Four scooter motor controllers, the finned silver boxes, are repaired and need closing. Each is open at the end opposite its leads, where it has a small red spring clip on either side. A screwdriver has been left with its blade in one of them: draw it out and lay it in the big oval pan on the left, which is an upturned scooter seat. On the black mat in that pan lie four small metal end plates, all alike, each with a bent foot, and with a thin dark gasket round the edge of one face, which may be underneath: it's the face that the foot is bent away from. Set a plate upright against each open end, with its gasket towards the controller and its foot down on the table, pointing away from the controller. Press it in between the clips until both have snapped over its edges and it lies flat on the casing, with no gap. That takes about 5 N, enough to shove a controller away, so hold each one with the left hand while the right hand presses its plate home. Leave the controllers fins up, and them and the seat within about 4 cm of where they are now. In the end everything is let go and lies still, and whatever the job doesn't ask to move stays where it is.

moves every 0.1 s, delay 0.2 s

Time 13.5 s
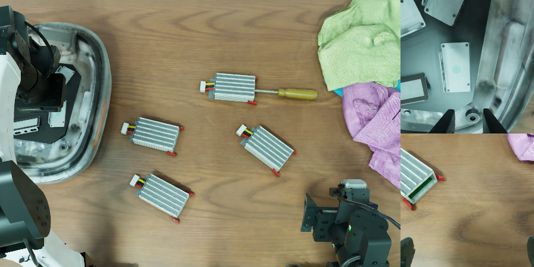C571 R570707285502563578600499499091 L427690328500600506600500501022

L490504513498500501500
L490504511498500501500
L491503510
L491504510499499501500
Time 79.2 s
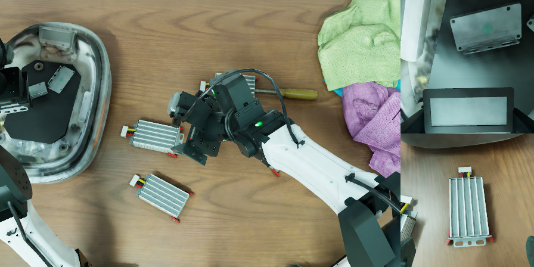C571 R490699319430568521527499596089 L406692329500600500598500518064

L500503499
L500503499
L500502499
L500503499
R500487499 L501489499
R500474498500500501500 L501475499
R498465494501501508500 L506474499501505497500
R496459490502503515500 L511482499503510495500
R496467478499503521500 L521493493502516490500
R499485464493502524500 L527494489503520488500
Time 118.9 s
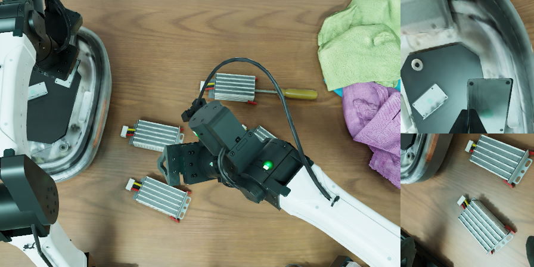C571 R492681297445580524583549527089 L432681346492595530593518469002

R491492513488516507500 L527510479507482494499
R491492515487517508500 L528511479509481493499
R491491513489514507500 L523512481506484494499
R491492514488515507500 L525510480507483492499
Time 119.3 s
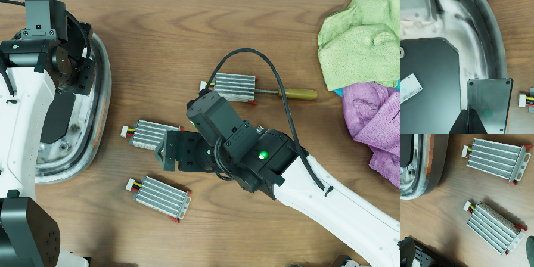C571 R491681300445580524583555508089 L441681339491591540598516485002

R490491515487517508500 L527511479510482491499
R492492513489514507500 L522513482506485492499
R492493513488516507500 L523511481507484490499
R491492515487518508500 L525512481509483488499
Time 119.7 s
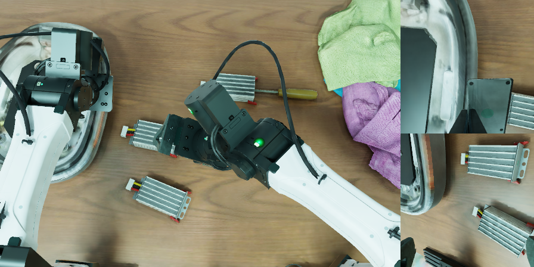C571 R490681304444580523580559488089 L451681333493586550600509499002

R491492514490514507500 L520514483505486491499
R492494514488515507500 L520513483505485488499
R491495516487517508500 L523514483507484486499
R491497518486519508500 L529520476508484483499
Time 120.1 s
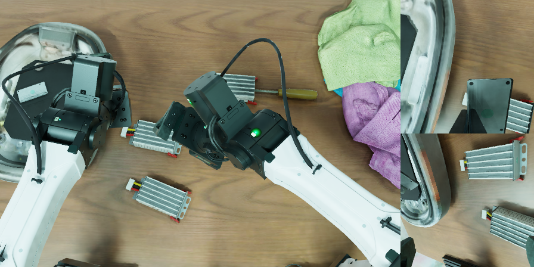C571 R489681307444580523574560470089 L459681327496581559599497511002

R491499516486518508500 L526520478507484483499
R491497514490514507500 L517521483504485486499
R491493511493510506500 L513518487502486488499
R491491509496506505500 L511515489502488490499
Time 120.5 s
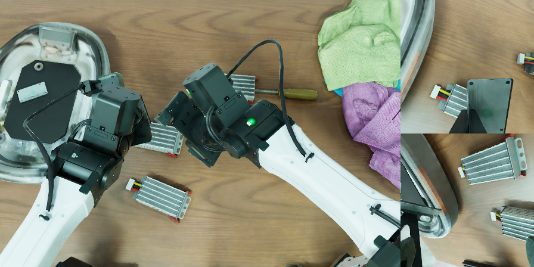C571 R488683310445580522564558450089 L469682321503574568596479519002

R492490508498504504500 L511513490502490491499
R493492507499503504500 L508512491501491492499
R494493507499503503500 L506513493500492494499
R494494507499502503500 L505513494500493495499
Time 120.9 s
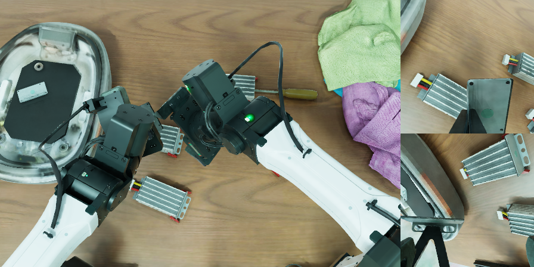C571 R487682312444580521559557443089 L474683317506570571590466526002

R495495506 L505513495500494496499
R497497503 L505513495500494496499
R498498501 L505513495500495496499
R498498501 L503513496499495498499
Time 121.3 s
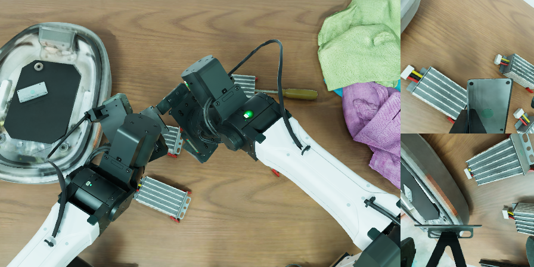C571 R486681313443579522557557441089 L477683315508568573586459529002

L500513497499496500499
L499513499499497501499
L498513499498498502499
L498513499498498502499
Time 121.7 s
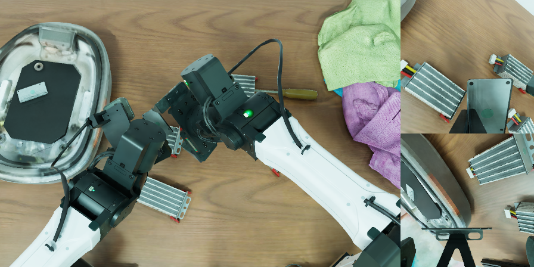C571 R486681313442579522556558441089 L478683314508566574584455531002

L499513499498498502499
L499512499
L499509500
L499506500
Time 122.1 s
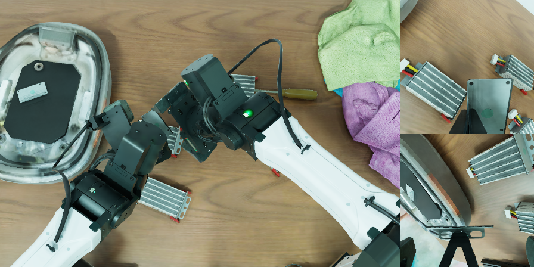C571 R486681313442579522556558441089 L478684314507566574584455532002

L500502500
hold
hold
hold
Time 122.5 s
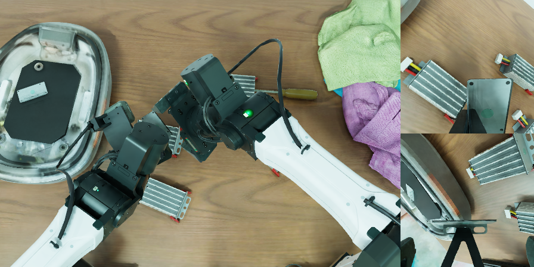C571 R486681313442579522556558441089 L478686314506567574584457533002

R499500501
R498500502
R494504504
R492508505
R494508504
R495509502
R494507502
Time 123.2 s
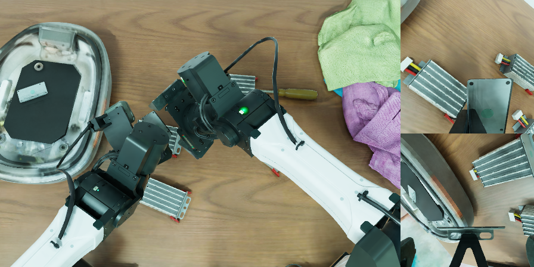C571 R484682315442578522556558441089 L478686314506567574584457533002

R493508501
R493509500
R494507498
R493507497
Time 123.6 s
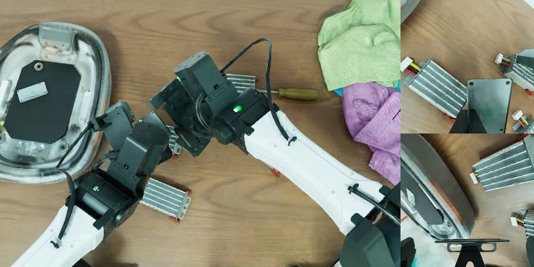C571 R483684317442578522556558441089 L478686314506567574584457533002

R493507497
R494507497
R496506496
R497503496
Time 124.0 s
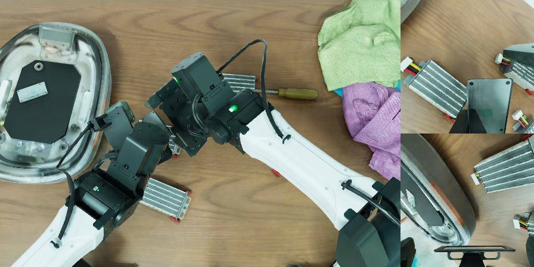C571 R481686318441578522555559441089 L478686314506567574584457533002

R498502496
R498502496
R498502496
R498502497
R500502498
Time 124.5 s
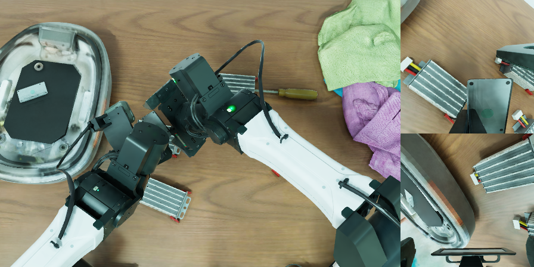C571 R481686317441578522556558441089 L478686314506567574584457533002

R501502500
R501502500
R501502500
R501502499
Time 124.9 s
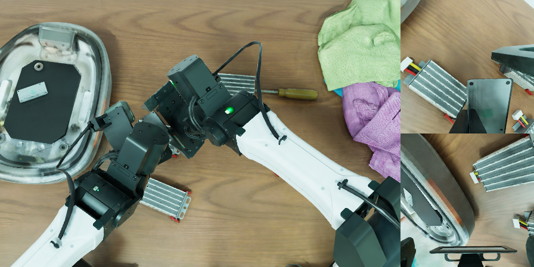C571 R480687317442578522556558441089 L478686314506567574584457533002

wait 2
R501502499
R501502499
R501502499
R501501499500500500460
R500502499500500500460
R501502499500500500481
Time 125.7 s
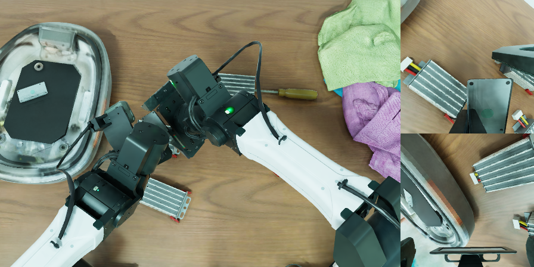C571 R480687317442578522556558441079 L478686314506567574584457533002

R500501499500500500487
R500501499500500500487
R500501499500500500487
hold
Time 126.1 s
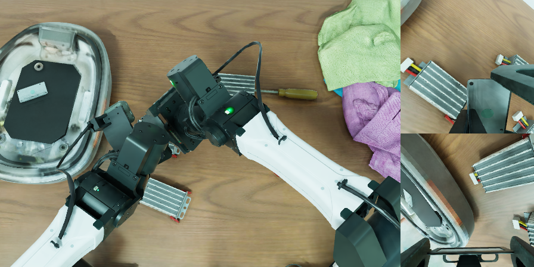C571 R480687317442578522556558441064 L478686314505567574584457533002

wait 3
L501500500500501499515
L501499500500501499515
L500499501500500500510
L498499501
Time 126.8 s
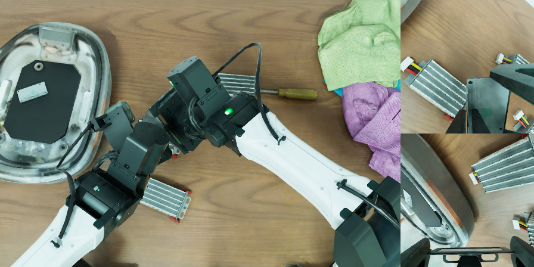C571 R480687317442578522556558441064 L478686314506568573584457533010

R501498501 L498498502
R501498501 L498499502
R501498501 L498498502
R501498500 L498499501
R501498500 L498496498
R501498501 L498493495
R504497503 L498487488
R508496505 L499479483
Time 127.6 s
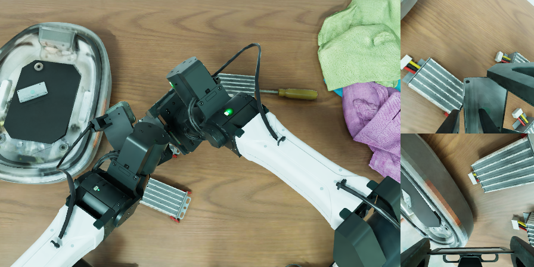C571 R480688317442578522556558441064 L478686313506568573584457533015

R517495510501498500490 L500476487503499498500
R525493513503496499490 L501477493504499497500
R531496510508491498490 L501484498503499498500
R532497502513485497490 L501489499502499498500
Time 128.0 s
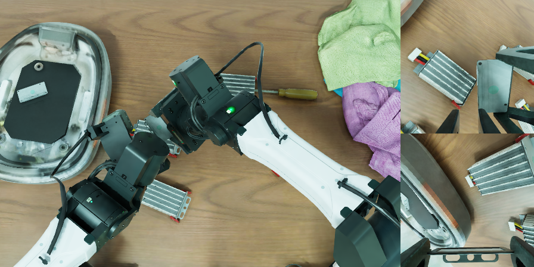C571 R483688318444580522557556440064 L477683308506569572585459533015

R532500493516480496490 L502491500
R531502492518477496490 L502491501
R531504492518476495490 L501491501
R531506492519475494490 L501491501
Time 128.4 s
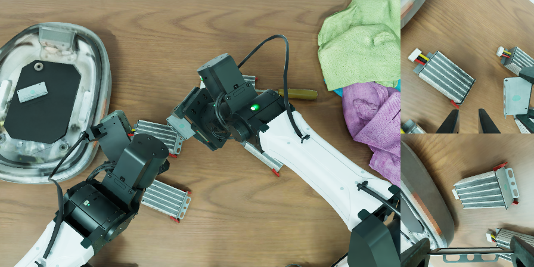C571 R494691318446581523566558452064 L477682307506569572585458533015

R531506492519475494490 L503494501
R531506491519474495490 L505498501501501500500
R531506492520474495490 L517506504497507502500
R530506491520474495490 L528512508495512503500
